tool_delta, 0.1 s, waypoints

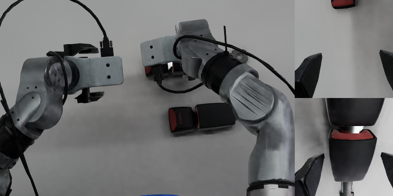R 79 937 276, 0 100 8, -12 -8 99, 70. L -94 862 227, 38 89 26, 8 25 -96, 70. Camera 964, 0 98 20, 100 0 0

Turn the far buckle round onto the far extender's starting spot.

R502500479501501501501 L500499500499500499501
